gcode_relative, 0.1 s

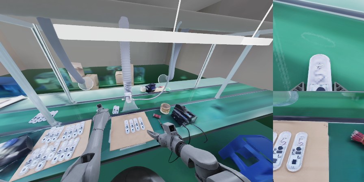R 403 -127 107, 79 25 -57, 30 -95 0, 119. L 672 430 0, 63 52 -58, 64 -77 0, 35. Base. Camera 43 25 640, 87 -1 -49, 0 -100 1

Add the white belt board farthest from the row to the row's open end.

T1 G91 G1 X0.0 Y0.0 Z0.0 A0.0 B0.0 C0.0 S119.6
T2 G91 G1 X0.2 Y-0.5 Z-0.6 A0.0 B0.0 C0.0 S27.4
